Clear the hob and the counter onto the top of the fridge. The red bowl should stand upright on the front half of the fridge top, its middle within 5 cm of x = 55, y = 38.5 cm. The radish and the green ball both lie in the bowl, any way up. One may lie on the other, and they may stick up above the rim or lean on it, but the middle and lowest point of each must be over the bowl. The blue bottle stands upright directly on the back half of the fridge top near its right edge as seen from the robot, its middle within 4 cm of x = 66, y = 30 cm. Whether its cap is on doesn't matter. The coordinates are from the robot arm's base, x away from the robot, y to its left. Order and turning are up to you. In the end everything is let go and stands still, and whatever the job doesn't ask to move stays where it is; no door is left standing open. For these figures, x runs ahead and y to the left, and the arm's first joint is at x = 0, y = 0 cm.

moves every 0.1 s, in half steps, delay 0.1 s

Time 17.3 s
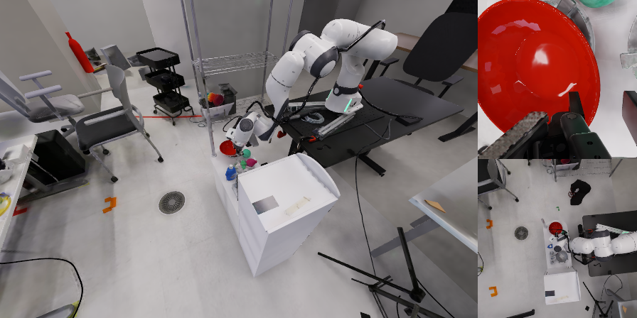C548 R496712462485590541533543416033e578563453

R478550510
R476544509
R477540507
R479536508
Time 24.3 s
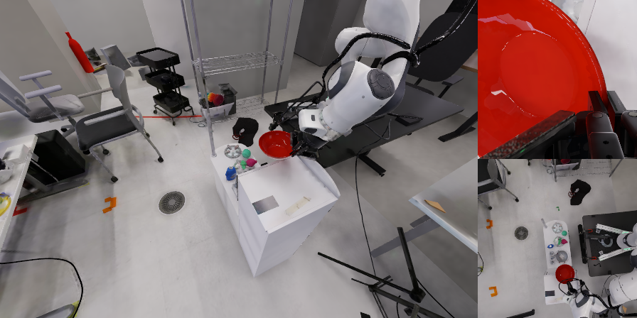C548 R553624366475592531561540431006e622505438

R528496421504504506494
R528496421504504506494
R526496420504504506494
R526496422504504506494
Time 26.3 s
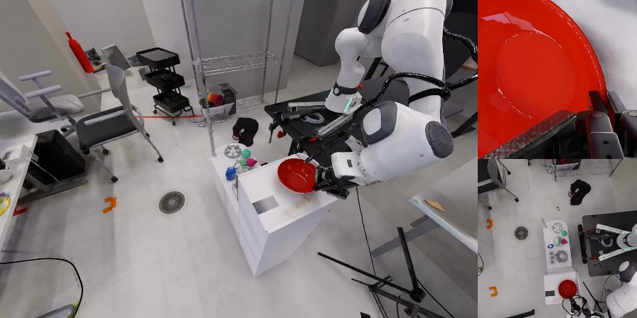C548 R569636338474592530564540435006e624526421

R492502498503506505494
R492502498503506505494
R492502498503506505494
R492502498503506505494
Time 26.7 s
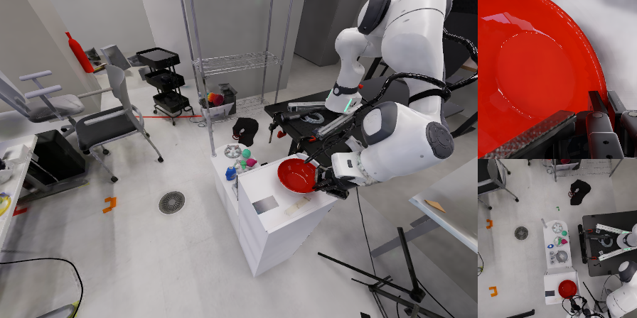C548 R569636338474591531564541435006e624526421

R494502500503504505494
R494502500
R495502503
R495502503
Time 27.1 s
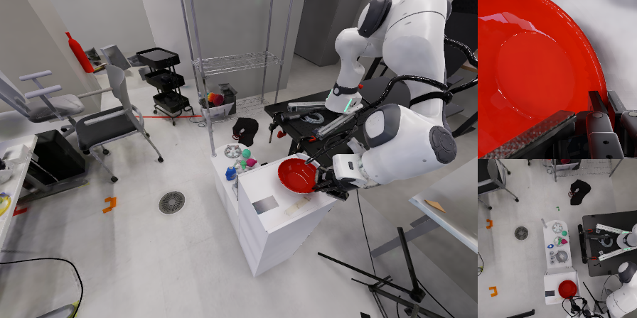C548 R569636337472590532562543434006e625528420

R495500503
R495500503
R495500503
R496500505
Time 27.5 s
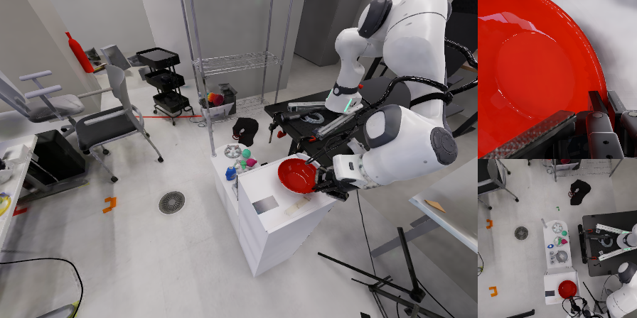C548 R569636337472590533562543434006e625529420

R496500505
R497500503500500500524
R499498504500500500524
R499496502500500500523
R500490500498500499514
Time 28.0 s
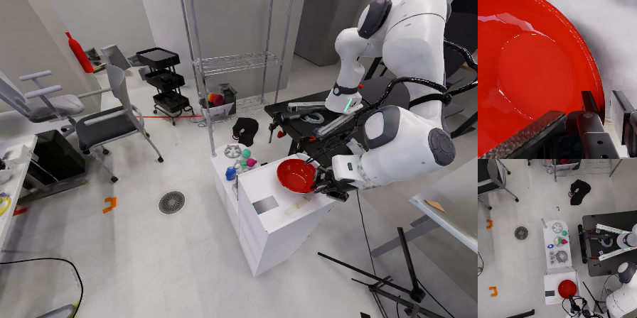C548 R569637337472590533562543434020e625529420

R508462488
R515438480
R514416488
R515400505499502497500
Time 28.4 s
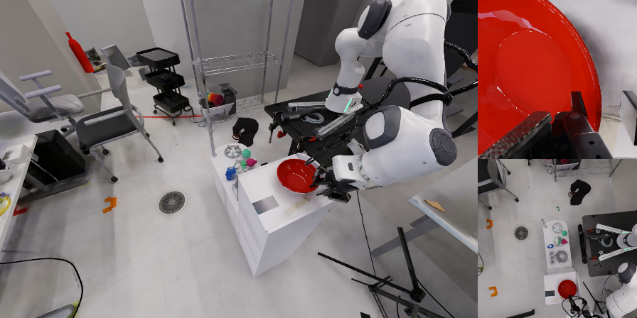C548 R569635336472590532561543433030e625529420

R500414540497504495500
R486432569497506495500
R473454596498506493500
R469470608496506492500
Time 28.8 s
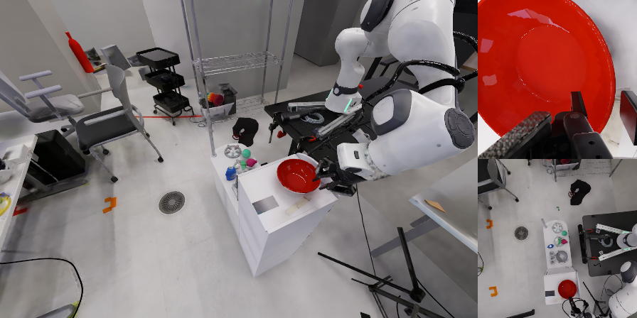C548 R567627338473591532559542431030e625524422

R472476611494506492500
R476476612492504491500
R481474610492502491500
R485472609492502491500
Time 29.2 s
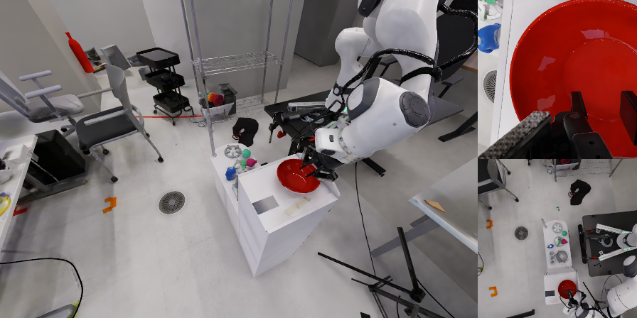C548 R559626351477592532556539427030e622515429

R485470609492500491500
R486472607492500491500
R486472607492500491500
R487474605492500491500
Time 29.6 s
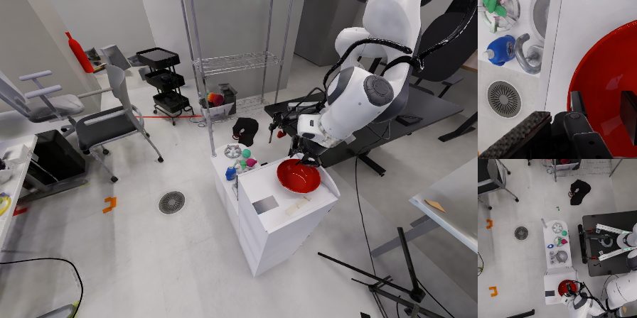C548 R552626366481593530553535423030e620507437

R487478603492500491500
R488482601490500491500
R488490599490500491500
R487496599490502491500
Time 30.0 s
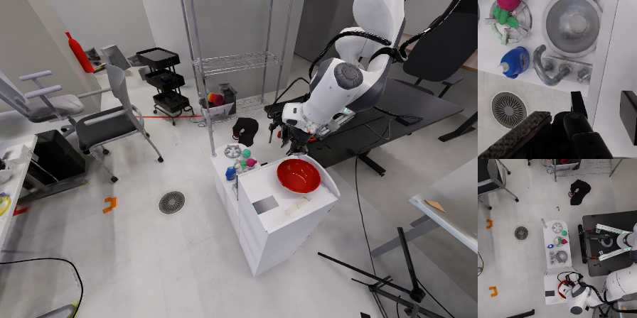C548 R547626378485595529551532420030e618503443

R488504595490502491500
R489512591490500492500
R490520587492500493505
R493526584492500493505
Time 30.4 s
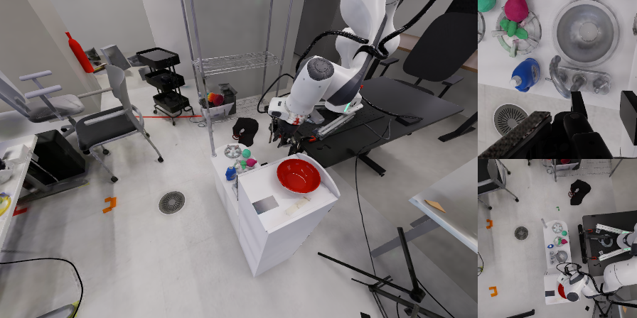C548 R541630392490596526548528417031e615500448

R496532577492500493509
R495538572490500492505
R495546566490500492508
R495554561490500492500
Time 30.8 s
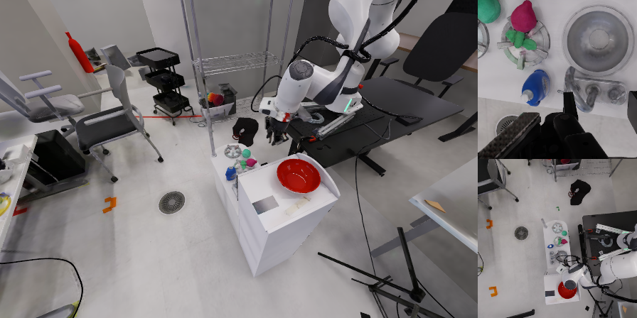C548 R537637402493597524545524414040e612501450

R494560557492500493507
R493564553492500493500
R492566550492500493508
R491566547492500493500
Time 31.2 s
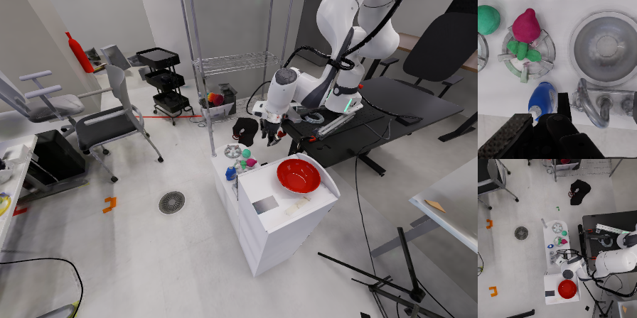C548 R534647412497598521542521412048e607504451

R491566547492500493508
R491566546492500493500
R490564543491500495507
R489564541491500495500
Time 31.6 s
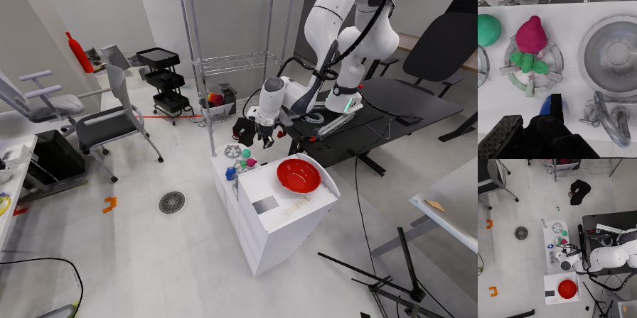C548 R531659421500598519539518410057e600509451

R488564538489500494507
R484564535490500492500
R483566532490500492508
R479566531490502492500
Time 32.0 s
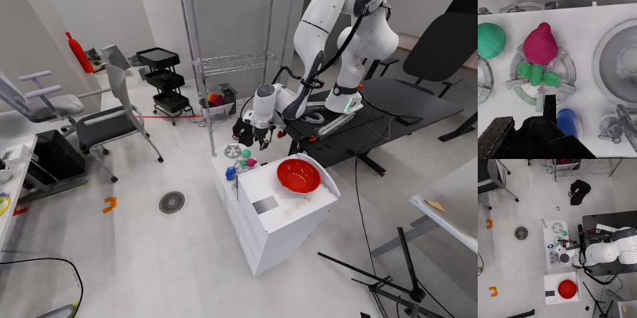C548 R529670430503598517536515408064e594516453

R480568529489502494507
R481568527489500494500
R481568527487500494507
R479568527487500494500
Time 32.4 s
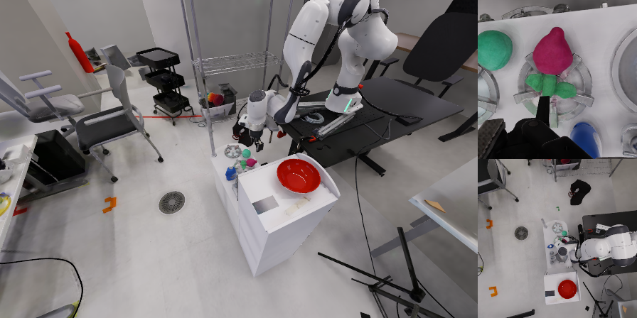C548 R525681438507599515532512406072e586524455

R477568526487502494508
R474566527487502494500
R475568525487502496509
R474566521487502496505
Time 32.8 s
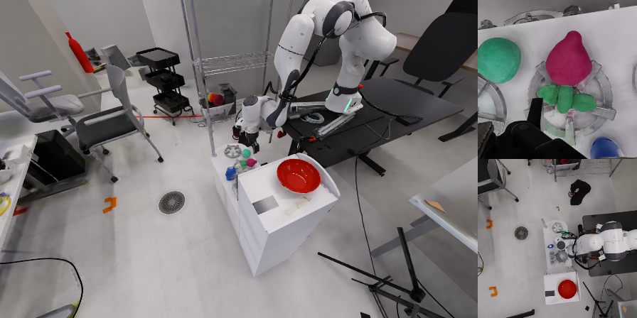C548 R523692446510599512529509405081e580533460

R480546508489500496505
R483540501490498499500
R485534493490496499500
R489530490490496499500
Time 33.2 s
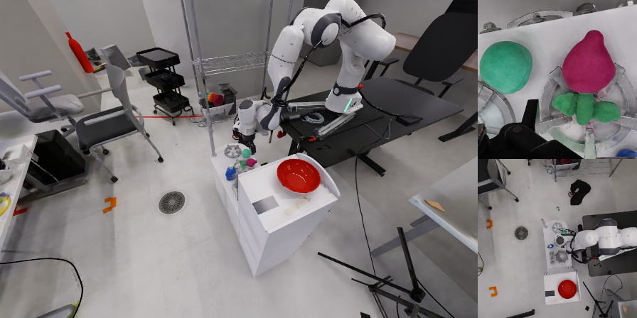C548 R520702452513599510526506404086e575542464

R490518486492496499500
R492514485492496499500
R493512483492496499500
R495510484492496499500
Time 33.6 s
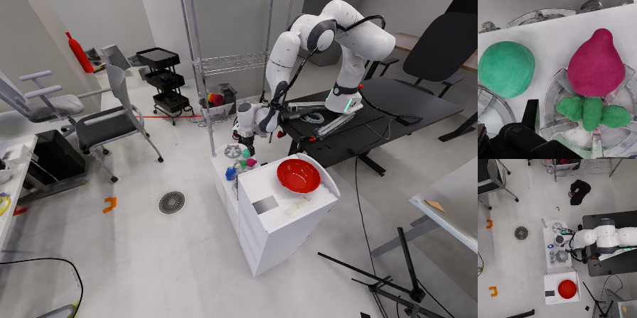C548 R519707454513599509525506403086e574546465

R495510484492496499500
R495506484492496499500
R495504482492496499500
R498504480491496501500
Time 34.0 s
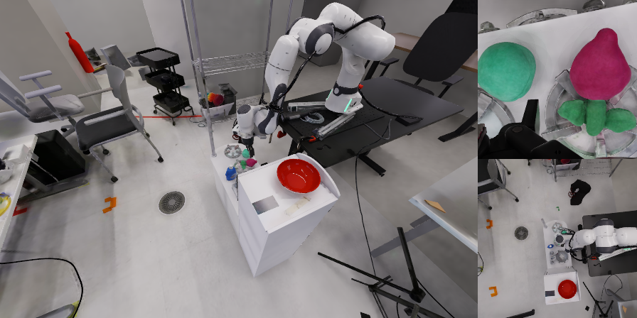C548 R519710455514599509525506403086e573549465

R498506480491496501500
R498502480492494499500
R498496480492494499500
R497492478492494499500
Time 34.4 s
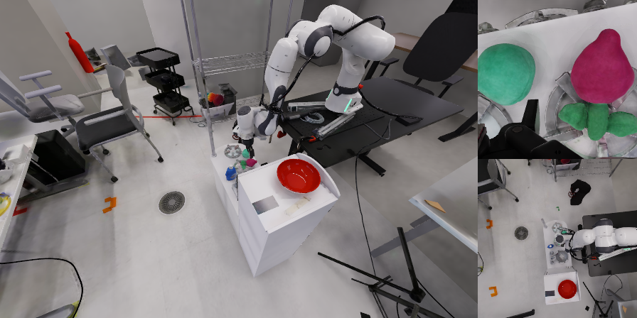C548 R519712455513599509525505403086e573551466

R497488478492496499500
R497486478492496499500
R498486480492496499500
R499486485494496500500
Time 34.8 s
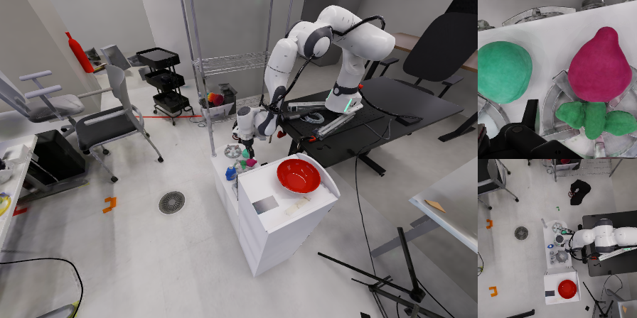C548 R519712454513599508526504403086e573552466

R501488492
R501488496
R503490499
R504492499
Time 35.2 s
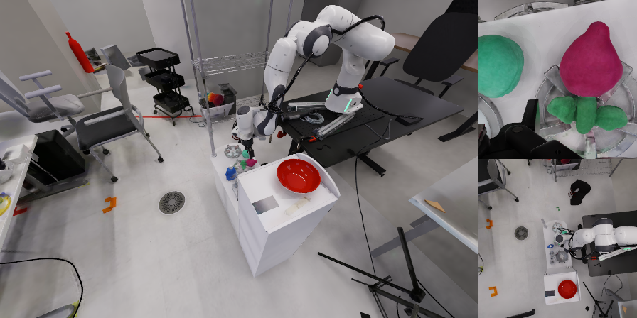C548 R518712452513599506527502404086e573551467

R506494500
R508496502
R508498502
R506498502
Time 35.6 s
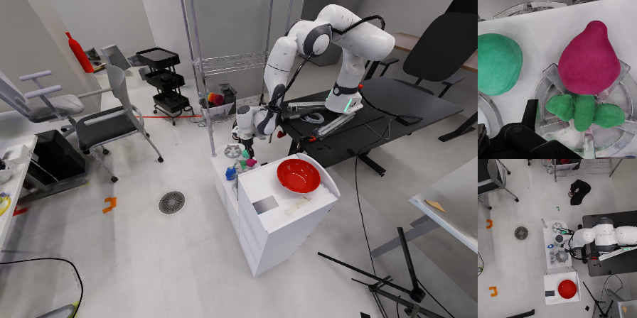C548 R518711452513599505527502404086e573551467

hold
hold
hold
hold
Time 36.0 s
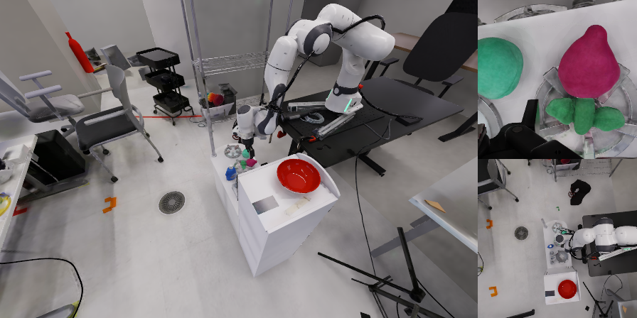C548 R519711452514599505527502404086e573550467

hold
R501522503
R505544504
R509568505500502500500
R509586505
R501580503
R494578500
